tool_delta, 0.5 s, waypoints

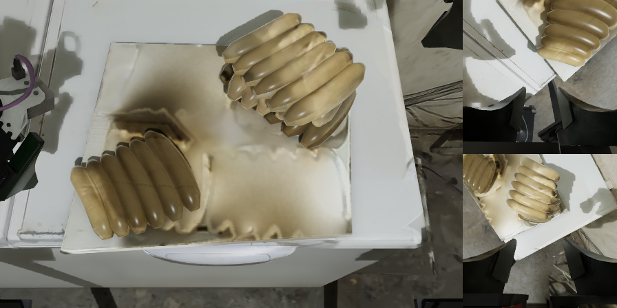R 287 451 387, -66 68 31, 49 7 87, 87. L -303 596 223, 33 89 31, 70 -1 -71, 58. Camera 773, 1 93 38, 100 -2 0

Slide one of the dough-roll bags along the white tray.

R518482541519515480500 L491534531492506518501
